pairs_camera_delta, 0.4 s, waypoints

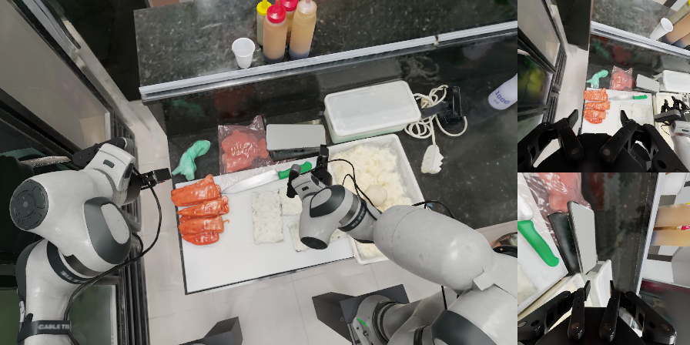R 211 -65 1022, 20 -71 68, 2 -69 -72, 45. L -269 22 776, 15 -7 99, 94 -30 -17, 89. Camera 1144, 0 -32 -95

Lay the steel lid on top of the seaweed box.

R: position x=+0 y=+2 z=-5 rotation rx=-0.1 ry=-0.2 rz=-0.7 grip=-1 | L: position x=+0 y=+0 z=+0 grip=-1
